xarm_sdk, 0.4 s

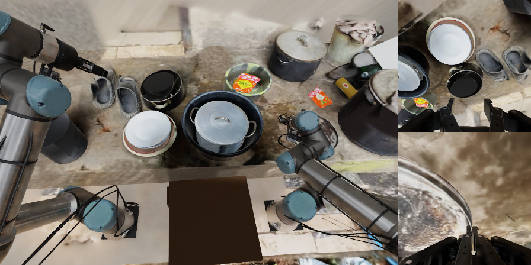R 406 -474 65, 52 -24 -82, 42 91 -1, 4. L 400 343 440, 50 -29 -82, 50 87 0, 55. Camera -168 17 906, 54 -2 -84, -4 -100 0
right.set_servo_cartesian([405.7, -474.1, 64.7, -179.6, 35.1, 155.5])
right.set_gripper_position(43)
left.set_servo_cartesian([400.2, 343.0, 439.5, -179.8, 35.2, 150.5])
left.set_gripper_position(532)

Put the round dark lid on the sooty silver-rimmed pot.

right.set_servo_cartesian([398.3, -474.1, 98.7, -179.9, 35.3, 155.4])
right.set_gripper_position(1)
left.set_servo_cartesian([400.2, 343.0, 439.3, -179.8, 35.1, 150.4])
left.set_gripper_position(529)
